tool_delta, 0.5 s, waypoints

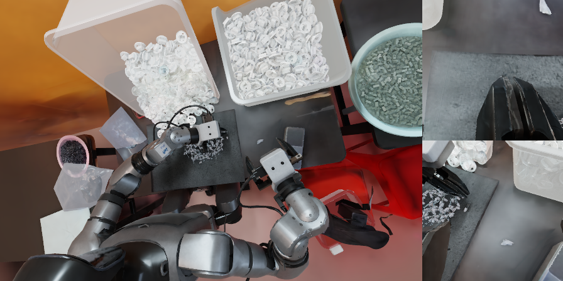R 19 511 -14, -44 61 66, 85 4 53, 80. L -101 650 44, 71 69 14, 19 0 -98, 2. Camera 696, -21 98 2, 98 21 0

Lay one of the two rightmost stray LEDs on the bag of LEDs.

R500500500 L491506363499503499498
